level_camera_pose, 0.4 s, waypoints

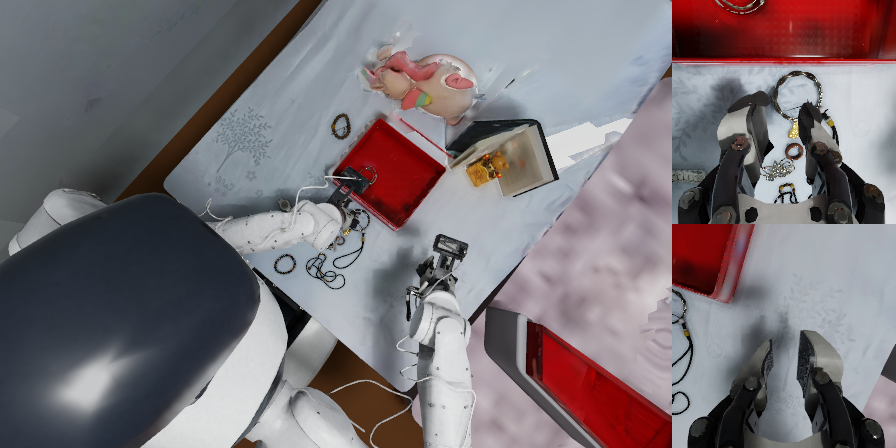R 250 949 28, 21 79 58, 94 0 -34, 22. L 39 1029 168, 37 89 27, 78 -14 -61, 24. Camera 1102, 0 99 13, 100 0 0
R563737257521579558594500466022 L510757292537589527578486439024

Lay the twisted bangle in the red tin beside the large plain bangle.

L509772293530594517579485441025
